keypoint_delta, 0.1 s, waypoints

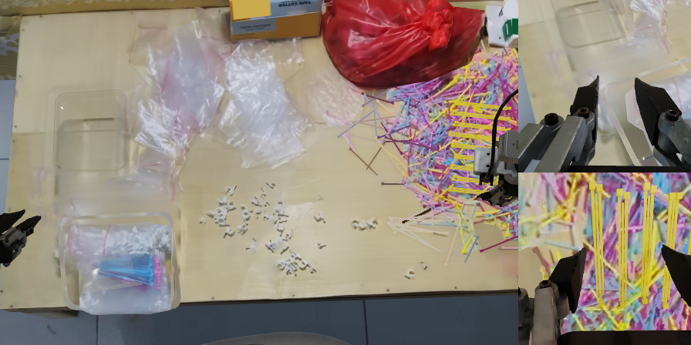R 411 1148 329, -18 98 11, 13 -9 99, 62. L -361 984 221, 29 78 56, 94 -13 -30, 28. Camera 1178, 0 96 29, 100 0 0

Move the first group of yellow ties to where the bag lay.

R501506500499501495500500504 L500501500505499498497500501
